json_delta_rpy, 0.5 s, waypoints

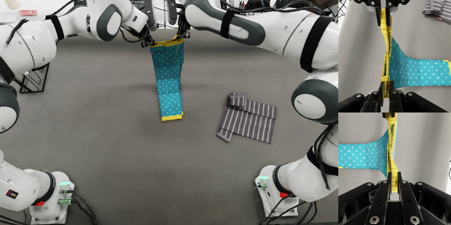R 603 -77 347, 12 24 -96, 99 8 14, 12. L 585 47 327, 16 -41 -90, -99 -12 -12, 12. Camera -66 -7 1043, 39 -2 -92, -3 -100 1

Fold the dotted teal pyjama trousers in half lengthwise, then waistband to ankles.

{"right": {"position": {"x": 10.0, "y": 2.2, "z": -36.4}, "rotation": {"roll": 4.1, "pitch": 0.1, "yaw": 1.2}, "grip": 0.00}, "left": {"position": {"x": 9.4, "y": -5.4, "z": -36.3}, "rotation": {"roll": 2.4, "pitch": -0.7, "yaw": -0.9}, "grip": 0.00}}
